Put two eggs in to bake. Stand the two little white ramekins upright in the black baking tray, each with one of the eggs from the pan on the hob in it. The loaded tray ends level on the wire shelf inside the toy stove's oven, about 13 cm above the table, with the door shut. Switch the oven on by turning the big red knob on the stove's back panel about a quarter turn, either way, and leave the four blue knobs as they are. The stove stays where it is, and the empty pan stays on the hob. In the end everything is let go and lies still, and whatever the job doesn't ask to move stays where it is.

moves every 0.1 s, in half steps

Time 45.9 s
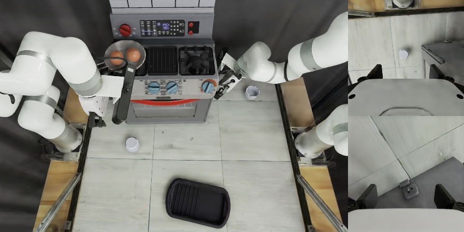C565 R554732392459591496458477412089e633607338 L446671334498600502509498600089e342617339

R512498499 L499500488
R522496501 L501500478
R553490503501496498500 L506504451
R577486505502492496500 L512508427
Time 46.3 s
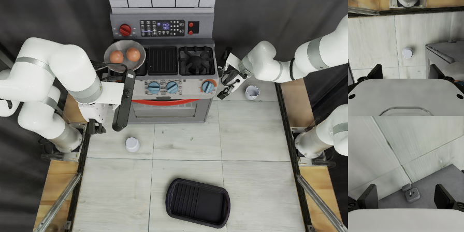C565 R559731391460592495460478411089e637606338 L446671328499600501508499600089e342617339

R582490508506480494500 L534532416502504501500
R577498509508464489500 L556554417500506500500
R573502512510454485500 L570576437501508503500
R574502515514448482500 L580588457501506503500
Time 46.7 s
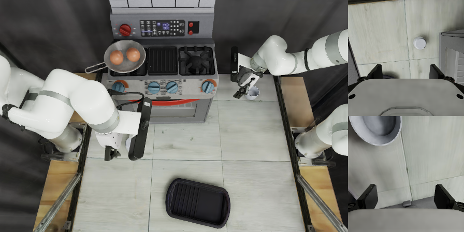C565 R578731393473596491489488401089e647604337 L460682311501600501512499599089e357610337

R574502515514448482500 L584594466501506503500
R572504514514446482500 L583592467501506503500
R566504513514450482500 L584592470500506504500
R562504511513454484500 L586592471500506504500
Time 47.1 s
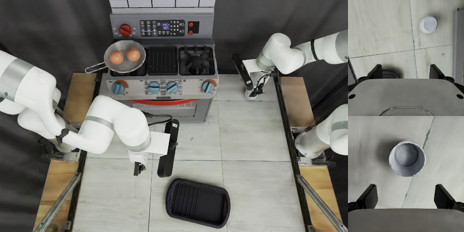C565 R592732396490599495529498404089e652603336 L479701304500600501516499599089e381605333

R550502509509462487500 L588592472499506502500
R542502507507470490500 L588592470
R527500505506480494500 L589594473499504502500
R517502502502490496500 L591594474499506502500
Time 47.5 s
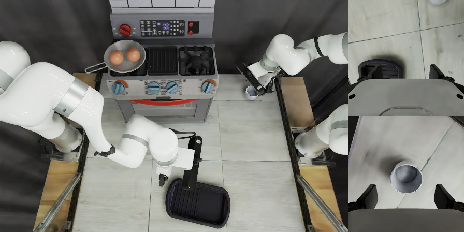C565 R600732397497600498548500412089e655603334 L498720299500600500520499598089e406609330

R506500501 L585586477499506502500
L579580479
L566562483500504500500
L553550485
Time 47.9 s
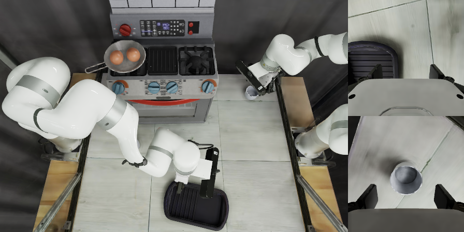C565 R600732397497600498549500413089e655603334 L513735295500600500523500597089e425618327

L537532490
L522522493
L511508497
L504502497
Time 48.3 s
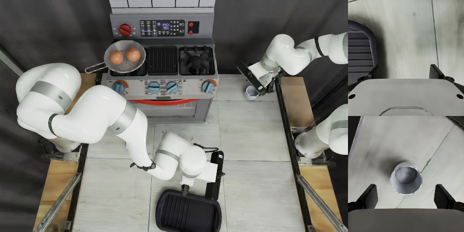C565 R600732397497600498549500413089e655603334 L516738294500600500523500597089e430621326

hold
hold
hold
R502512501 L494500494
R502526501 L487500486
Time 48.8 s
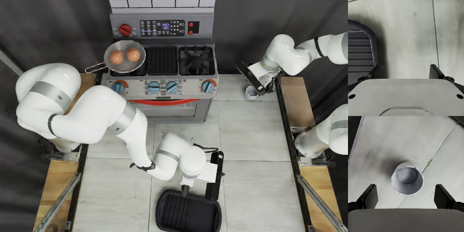C565 R600733398497600499549501413089e653603335 L516738293500600500523500597089e429621326

R506548497 L471500466
R506564497 L458500451500502500500
R508554493 L457512452
R507536495 L463522462
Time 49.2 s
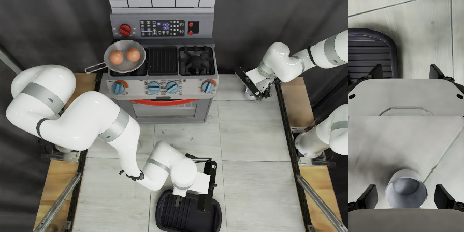C565 R601743397497600498549500413089e644604339 L509739284501600500523500597089e427620323

R501516498 L478540482
R501506498 L491554495
L494546503
L495528504
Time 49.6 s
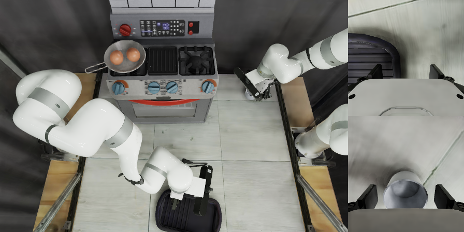C565 R601744397497600498549500413089e643605340 L507748283500600500524500597089e430622322

L500512500
L500504500
hold
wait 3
R500500500500500500494
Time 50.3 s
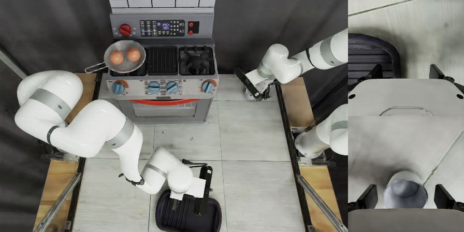C565 R601745397497600498549500413089e642605340 L507749283500600500524500597089e430623322

R500500500500500500494
R500500500500500500488
R500500500500500500488
R500500500500500500488
